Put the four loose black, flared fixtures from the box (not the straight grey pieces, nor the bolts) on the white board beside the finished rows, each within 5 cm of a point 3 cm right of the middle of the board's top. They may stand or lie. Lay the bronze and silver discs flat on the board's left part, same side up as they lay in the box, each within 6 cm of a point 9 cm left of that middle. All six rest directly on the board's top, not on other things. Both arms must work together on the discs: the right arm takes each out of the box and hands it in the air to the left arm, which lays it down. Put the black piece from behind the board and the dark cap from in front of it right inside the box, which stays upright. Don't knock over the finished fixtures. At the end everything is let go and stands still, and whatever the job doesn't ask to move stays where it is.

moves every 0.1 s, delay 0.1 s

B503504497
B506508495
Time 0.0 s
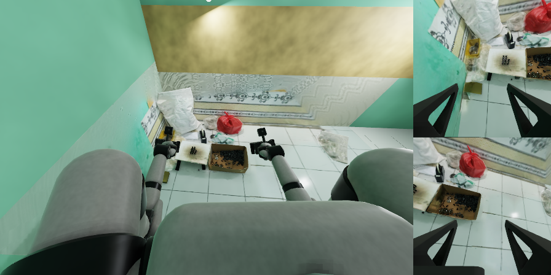C546 R582657386511566575598478505089e574604269 L441654385485565574598521502090e454603268

L501501499 B509511493
B512514492
B513515491
B513515491
B513515491
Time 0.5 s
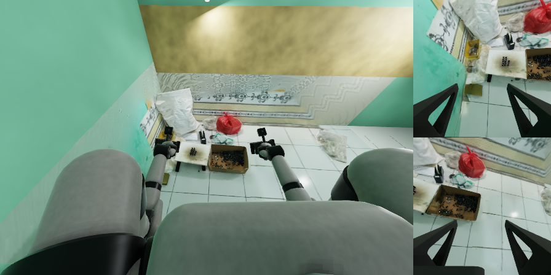C546 R579659390511566575598478505089e572606273 L438656389485565574598521502090e451605272

B513515491
B512515492
B512515491
B512515491
B512515491
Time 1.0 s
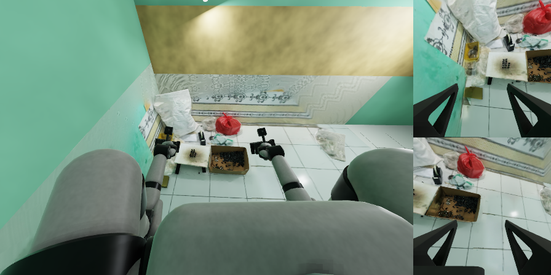C546 R584661387511566574598478504089e576608270 L443659387485565575598521501090e456608270

B513515491
B513515492
B513515492
B513515492
B512515491
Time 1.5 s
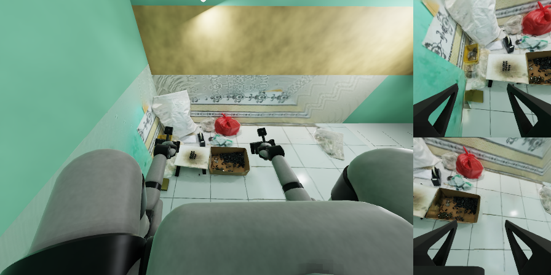C546 R581657383512566574598478504089e572604265 L440655383485565575598521501090e452604266

B512515491
B512515491
B513515491
B513516491
B513516492
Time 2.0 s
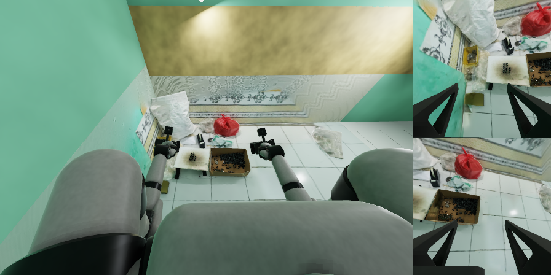C546 R584653386511566574598478505089e576600268 L443651386485565575598521502090e456600268

B513516492
B512515491
B512515491
B512515491
B512515492
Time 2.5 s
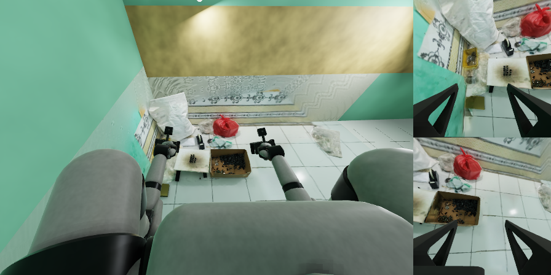C547 R587660383511566574598478504089e578607266 L446657383485565574598521501090e458607266

B513515492
B513515492
B513515491
B513515491
B512515491
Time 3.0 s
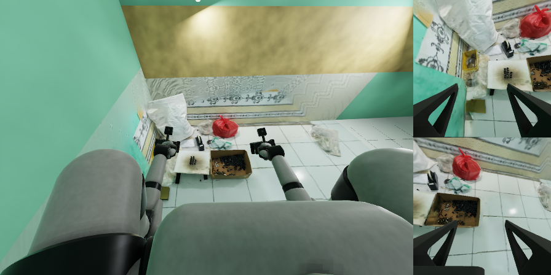C545 R581655388511566574598478504089e572602270 L439652388485565575598521501090e452601271

B512515491
B512516491
B512516492
B513516492
B513515491
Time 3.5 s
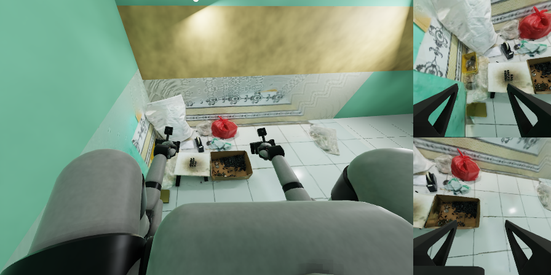C546 R581657383512566574598478504089e572604266 L440654384486565575598521501090e452603267

B513515491
B512515491
B512515492
B512515492
B512515491
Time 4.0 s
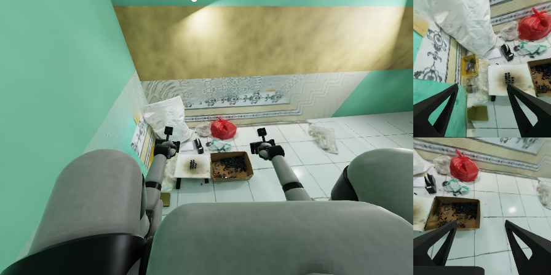C547 R581661387511566574598478505089e573608269 L440659386485565574598521502090e453608269

B513515491
B513516491
B513516491
B512516492
B512515492
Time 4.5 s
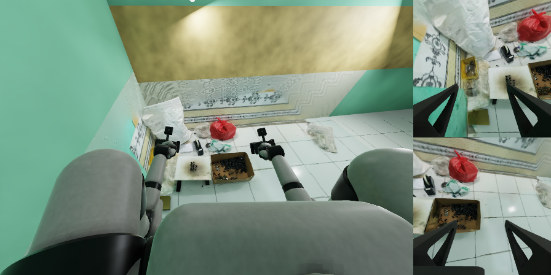C546 R585656382512566574598478504089e576603264 L444654382485565575598521501090e456603264

B509511494
B506507497
B503504498
hold
hold
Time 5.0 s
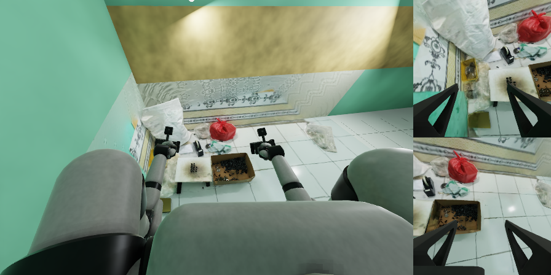C546 R583658385511566575597478505089e576605267 L442656384484565574598521502090e456605266

hold
R489502497500499501460 L499498498499500499460
R478504494500498502460 L499495495499500499460
R459508489500496503460 L501490494499500498460
R449511485500495503469 L499490491498500497475
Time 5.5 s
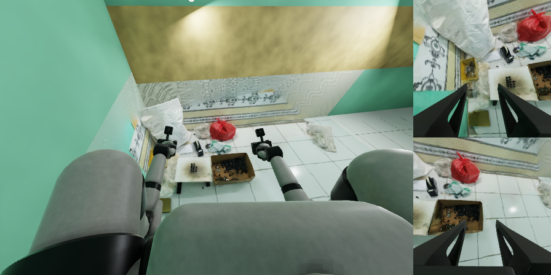C546 R578658384508566575598480507047e575606266 L443654383485566573598520502047e456605265

R444513483499494504485 L498488488497499496491
R446512483499495504500 L498485487497499496500e501505490
R447510485500495504500e475509487 L500483486497500495500e502505489
R445509485501495504500e473509487 L500483484497500495500
R442511483500494505500 L502482484497500495500
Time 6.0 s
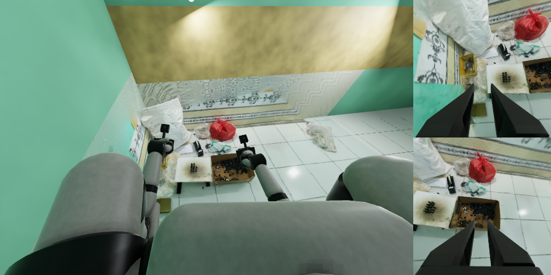C546 R552664376497567575598486517023e567610260 L442647376488571570599514503030e455606261

R441511484500494505500 L502482484497500495500
R446509486500495504500 L500482484496500495500
R447510485500495503500 L499482484496499495500
R446510485500495503500e473503492 L500482486497500495500
R446511485500495504500e470502492 L501484487498500495500
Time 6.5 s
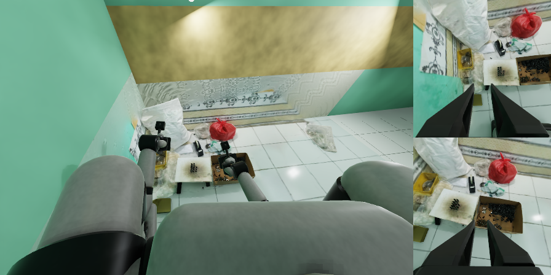C546 R524669368484566573596493527023e558611257 L442638369492576565600507504030e454607259

R444510485500494505500 L501488489498500496500
R463506490500496504500e492499501 L501493494e497499499
R488502497e504499504 L502498498e497499499
R481503496501499501500 L499495496499500499500
R482501498e497499504 L498495497e499500500
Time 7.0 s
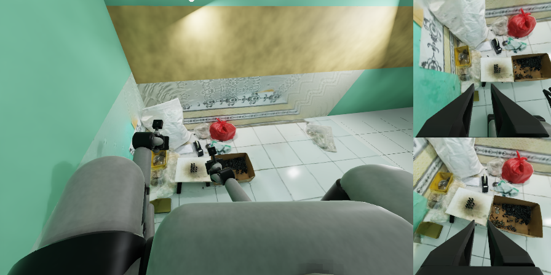C546 R507673362476565572594498533023e551612255 L443634365496578563600502504030e453607258

R475502493500497502500 L499493497
R490500498e500499503 L500496498e499500499
R486502497500499501500 L500494498500500499500
R489500499 L499497498
R495499500 L499497499
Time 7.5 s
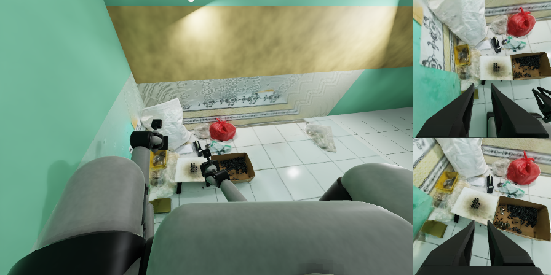C546 R498674359472565570593500537023e550611257 L443633363497579561600501504030e453607258

R499497502
R499497502 L499498500
R499497502 L499498501
R499497502 L499498501
R499497502
R498497502
R499498501
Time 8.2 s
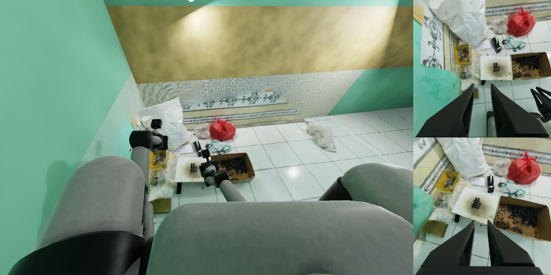C546 R498674359472565570593500537023e549611257 L443632363497579561600501504030e453607258

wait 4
R500507500e500507500 L501507500e500507500
R500514501e500514500 L501514500e500514500
R500520500e500520500 L500519500e500520500
R500522500e500522500 L500521500e500522500
R500523500e500522500 L500522500e500523500
R500523500e500523500 L500522500e501523500
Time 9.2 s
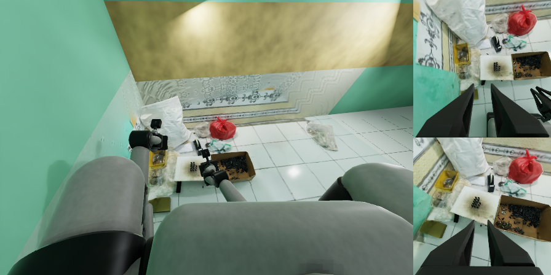C546 R500674359473565571594500535023e551611256 L446632363498579562600501503030e454607257

R500523500e500523500 L500522500e500523500
R500523500e500523500 L500522501e500523500
R500523500e500523500 L499522500e500523500
R500523500e500522500 L499522500e500523500
R500523500e500522500 L499523500e501522500
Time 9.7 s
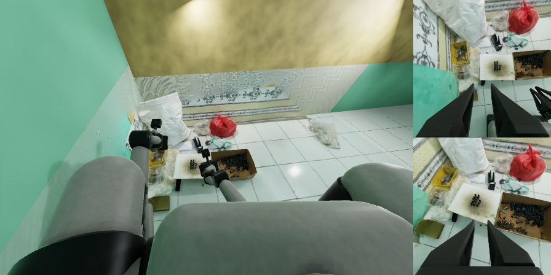C546 R498673360474565572594500534023e547610257 L444631365499579562600500501030e451606259

R500523500e500522500 L499522500e500522500
R500523500e500523500 L500522500e500523500
R501523500e500523500 L499523500e500523500
R500523500e500523500 L499523500e501523500
R500523500e500523500 L499523500e500523500
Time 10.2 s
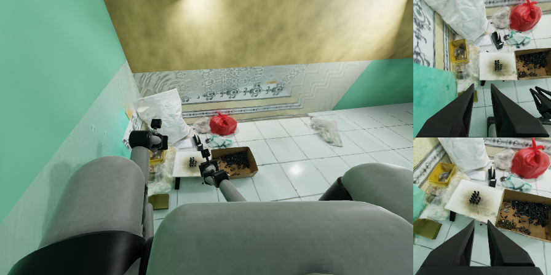C546 R494675361473565571593500536023e545612258 L440633365498579562600500502030e448608260

R500523500e500523500 L500522500e500523500
R500523500e500523500 L499522500e500523500
R501523500e500522500 L499522500e500522500
R500523500e500522500 L499522500e500522500
R500523500e500522500 L499522500e500523500
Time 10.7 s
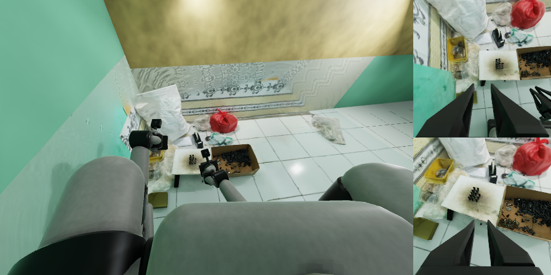C546 R497673360473565571593500536023e548610257 L443631363498579562600500503030e452606258

R501523500e500523500 L499523500e500523500
R500523500e500523500 L499523500e500523500
R501524500e500523500 L499523500e501523500
R501524500e500523500 L499523500e501523500
R500523500e500523500 L499523500e500523500
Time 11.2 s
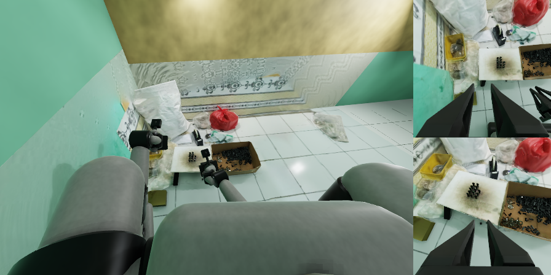C546 R492675362473565571593500536023e543612259 L438633366498579562600500503030e447608260

R500523500e500523500 L499522500e500523500
R501523500e500523500 L499523500e500523500
R501523500e500522500 L499523500e501523500
R501523499e500522500 L499522500e501522500
R500523500e500523500 L500523500e500523500
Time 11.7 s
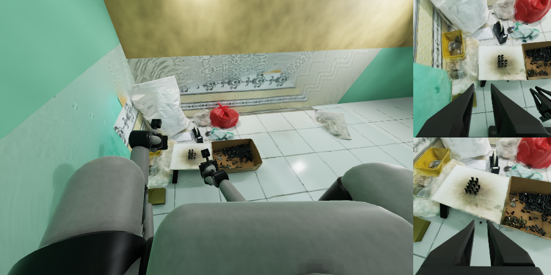C546 R495675358473565571594500535023e545612255 L441633362498579562600500502030e449608257

R501524500e500523500 L500523500e500523500
R500524499e500523500 L499523500e501523500
R501523500e500523500 L499523500e501523500
R501523500e500523500 L500523500e500523500
R500524499e500523500 L500523500e500523500
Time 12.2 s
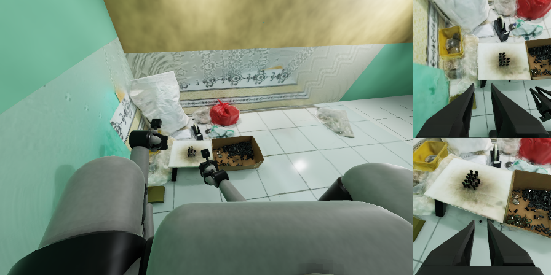C546 R503672360474565571594500535023e553610257 L448630364499579562600500502030e457605259

R501524499e500523500 L499522500e500523500
R501524499e500523500 L499522500e500523500
R501524499e500523500 L499523500e501523500
R500524499e500523500 L499523500e501523500
R500524500e500523500 L499523500e500523500
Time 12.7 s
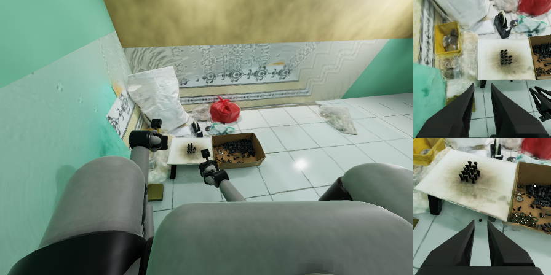C546 R498673359473565571593500536023e549610256 L444631363498579562600500502030e453606257

R500524500e500523500 L499523500e500523500
R501523500e500522500 L499523499e501523500
R501522500e500522500 L499523499e501522500
R500523500e500522500 L499522500e500522500
R500524500e500523500 L499522500e500523500
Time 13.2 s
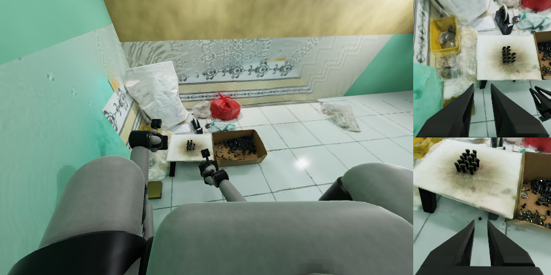C546 R498673360472565571593500537023e550610258 L443631363497579562600500504030e454606258

R501523500e500523500 L499522500e500523500
R501523500e500523500 L499523500e501523500
R501523500e500523500 L499522500e500523500
R501524499e500523500 L499522500e500523500
R500524499e500523500 L499523500e501523500
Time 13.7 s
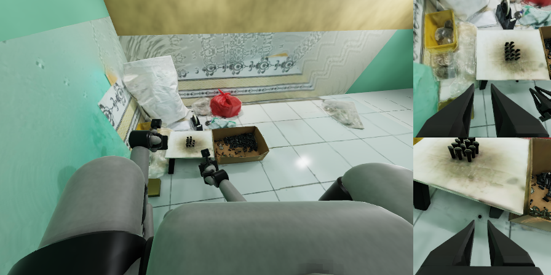C546 R494671365473565571594500535023e544608262 L440629369499579562600500502030e448604264

R501524499e500523500 L499523500e501523500
R501524499e500523500 L499523500e500523500
R501518499e500517500 L499517500e500517500
R500512499e500511500 L499511500e500511500
R501507500e500506500 L499506500e500506500
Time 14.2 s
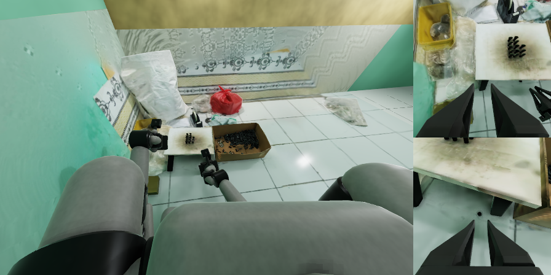C546 R497675359473565571593500536023e548612256 L443633363498579562600500503030e452608257

R501506500e500506500 L499505500e500506500
R501505501e501506500 L499505500e500506501
R501506500e501506500 L499506500e500506500
R501505500e501505500 L499505500e500505500
R501504501e501506499 L499505500e500505501
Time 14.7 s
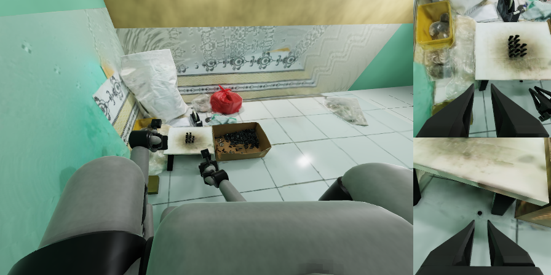C546 R497675359473565571593500536023e548612256 L443633363498579562600500503030e452608257

R502505500e501506499 L499505500e500506501
R501506500e500506499 L499506500e500506501
R501506499e500505499 L499504500e500505500
R501506499e501505499 L499504500e500505501
R501506499e501506499 L499505500e500506501
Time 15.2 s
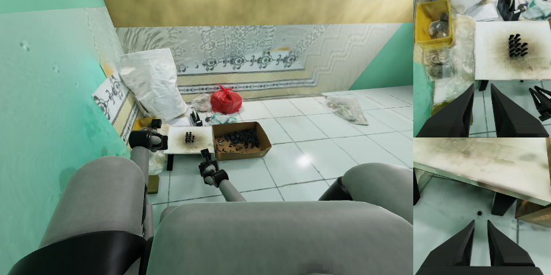C546 R500673359473565571593500536023e551610256 L446631363499579562600500502030e455606257

R501505500e501507499 L500506500e500507501
R502506500e501507499 L500506501e500507501
R501506499e500505499 L499505500e500505501
R502506499e501506499 L500504500e500505501
R501507499e501507499 L500504501e500506501
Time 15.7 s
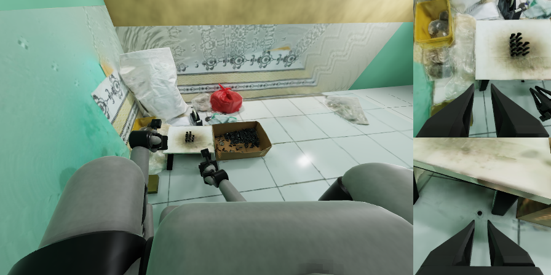C546 R500673359473565571593500536023e551610256 L446632363498579562600500502030e455606257

R501506499e501505499 L499504501e500505501
R501504499e500503499 L499503500e500503500
R502503499e501503499 L499502500e500503500
R501504499e501503499 Le500502500
R501504499e501502499 Le500502501
R502503499
R502503499
R501503499
R501503499
R501503499
R501503499
R501503499
R502503499
R501502499
R501502499
R501503499
R501502500
R501503500
R497510506
R493516513
R491517518
